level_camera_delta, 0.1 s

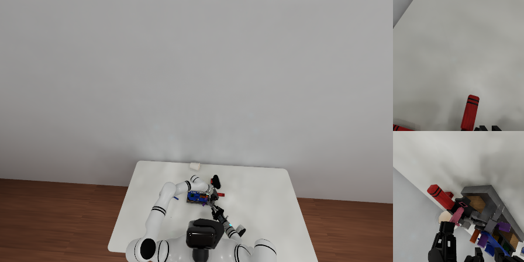R 124 1205 326, -43 41 81, -64 49 -59, 21. L 154 1220 416, 39 92 7, 17 1 -99, 12. Camera 1338, 0 75 66, 100 0 0

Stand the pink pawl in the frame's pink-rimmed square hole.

R500500500500500500501 L500504500500501499488
